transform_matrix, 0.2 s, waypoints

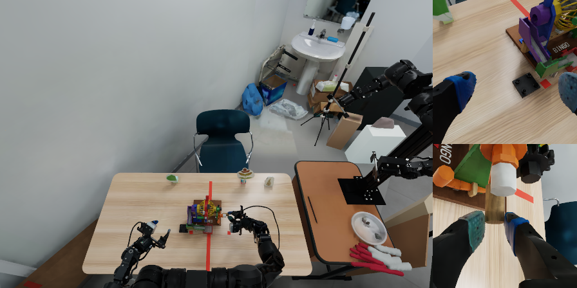R 357 -128 100, 52 74 -42, 65 -2 76, 15. L 270 206 193, 76 -48 -44, -53 -85 1, 75. Camera -68 -62 1273, 62 0 -78, -1 -100 -1
right matrix: -0.554 0.649 0.521 0.357 0.671 -0.023 0.741 -0.128 0.493 0.760 -0.423 0.100; gripper: 0.015
left matrix: 0.380 -0.528 0.759 0.270 -0.229 -0.849 -0.476 0.206 0.896 0.007 -0.444 0.193; gripper: 0.075

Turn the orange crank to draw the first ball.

right matrix: -0.553 0.642 0.531 0.367 0.667 -0.040 0.744 -0.128 0.498 0.766 -0.406 0.119; gripper: 0.000
left matrix: 0.373 -0.532 0.760 0.270 -0.232 -0.847 -0.478 0.206 0.898 0.002 -0.439 0.193
